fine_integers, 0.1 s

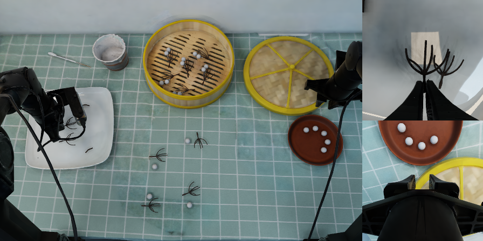R 375 -347 67, 1 0 -100, 25 97 1, 24. L 314 351 51, -3 -1 -100, -90 -43 3, 2. Camera -1 0 855, 38 3 -92, 1 -100 -3
37451,-34653,6688,4015,31055,82,2415,31357,35086,5130,26341,-16715,-350,184

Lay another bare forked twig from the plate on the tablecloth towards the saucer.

37406,-34648,6687,4018,31076,81,2434,32099,35352,6123,26601,-16885,-31,51
